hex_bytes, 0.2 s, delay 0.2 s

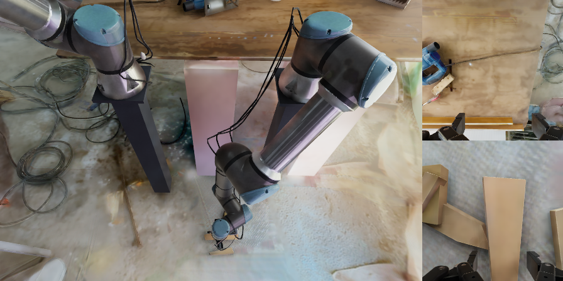R 33 1431 337, -1 99 14, 10 14 -99, 67. L -339 201 1000, 1 89 45, -100 0 3, 88. Camera 607, 0 84 55, 100 0 0

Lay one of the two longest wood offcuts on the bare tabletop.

7FF8047FE800800800D5A800800800800800800000
